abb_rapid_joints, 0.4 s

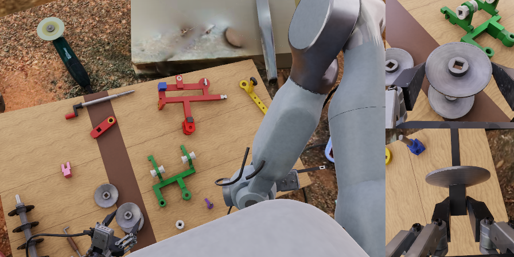R joints 28 71 -126 127 -64 34 -58, 208 -250 211, 14 -35 -93, -95 20 -22, 19. L joints 80 -20 26 -110 -41 -16 -9, 244 146 197, 58 -60 -56, -64 -75 14, 72. Camera 101 9 1213, 30 -11 -95, -35 -94 0
T_ROB_R: MoveAbsJ [28.5,71.2,-126.2,127.0,-64.2,33.8,-58.3], vmax, fine, tool0;
T_ROB_R: g_MoveTo 19.5;
T_ROB_L: MoveAbsJ [79.5,-19.8,26.1,-110.5,-41.0,-16.2,-8.8], vmax, fine, tool0;
T_ROB_L: g_MoveTo 71.6;

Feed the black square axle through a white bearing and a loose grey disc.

T_ROB_R: MoveAbsJ [54.9,52.3,-147.0,134.1,-77.2,29.1,-34.4], vmax, fine, tool0;
T_ROB_R: g_MoveTo 0.0;
T_ROB_L: MoveAbsJ [77.9,-25.2,21.3,-124.6,-71.3,-2.8,-22.4], vmax, fine, tool0;
T_ROB_L: g_MoveTo 30.9;
